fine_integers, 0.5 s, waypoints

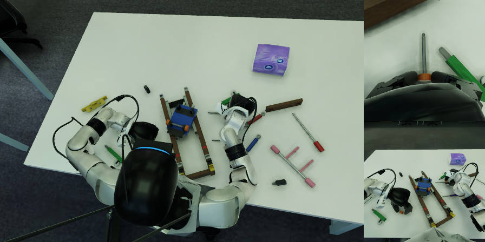R 373 -116 11, 2 50 -87, 100 -4 0, 18, tips -28 75 127, -28 100 122, -56 44 53. L 172 153 16, -47 13 -87, -28 -96 0, 29, tips 24 65 122, 29 105 124, 53 40 49. Camera -98 -164 902, 42 21 -88, 20 -97 -14
37335,-11597,1118,-19699,-18978,-5297,1816,-2768,7454,12681,-2778,10008,12231,-5610,4393,5317,17219,15313,1552,-29455,4189,7717,2898,2380,6471,12220,2891,10511,12392,5268,4033,4867

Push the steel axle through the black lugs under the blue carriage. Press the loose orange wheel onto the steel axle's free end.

37354,-11654,1134,-19667,-18942,-5290,0,-2767,7461,12676,-2780,10014,12233,-5609,4393,5315,17178,15509,1152,-29393,4242,7738,0,2229,6971,12120,2759,10055,12296,5268,4033,4867
